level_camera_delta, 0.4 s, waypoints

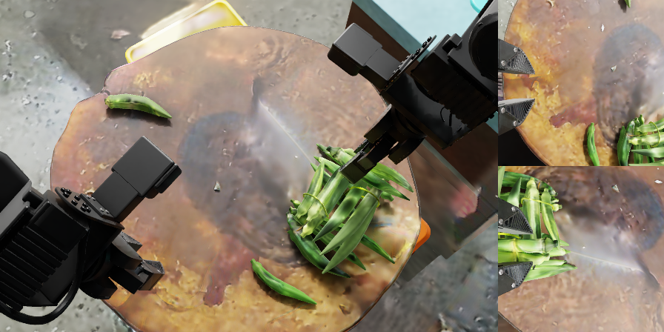R 155 738 329, -26 97 4, 62 13 78, 35. L -132 686 172, 18 97 19, 74 0 -68, 32. Camera 957, 0 92 40, 100 0 0

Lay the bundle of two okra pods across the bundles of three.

R502505497499498500493 L500500500500500500501
